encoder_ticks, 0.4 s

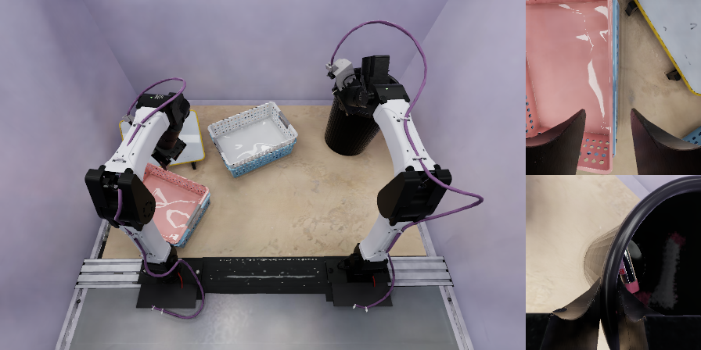R joints 3 105 108 -44 -9 -36, 494 -266 255, 73 21 -66, 53 -78 34, 15. L joints -8 103 100 -88 -31 -71, 317 315 175, 3 50 -87, 89 -41 -21, 48. Camera -110 10 857, 48 -1 -87, 0 -100 0
2087,3248,3279,1549,1944,1641,15,1958,3224,3189,1052,1700,1240,48

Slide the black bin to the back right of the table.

2085,3247,3285,1544,1949,1646,0,1958,3224,3189,1052,1700,1240,47
